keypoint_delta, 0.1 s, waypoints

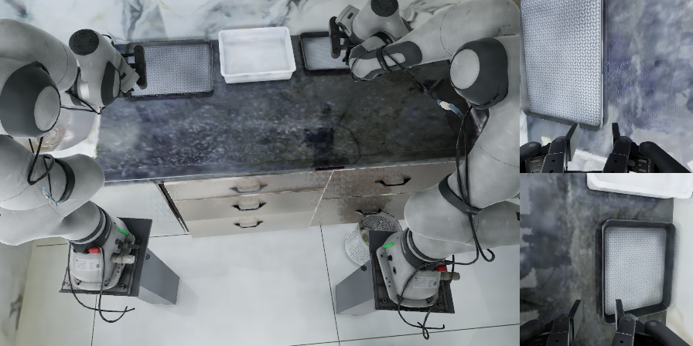R 316 962 935, -4 91 41, -8 -41 91, 40. L -418 955 789, -4 91 41, 8 41 -91, 40. Camera 1125, 1 90 44, 100 -1 0

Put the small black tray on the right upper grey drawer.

R501493493502501496500498504 L500499501499499502501504494
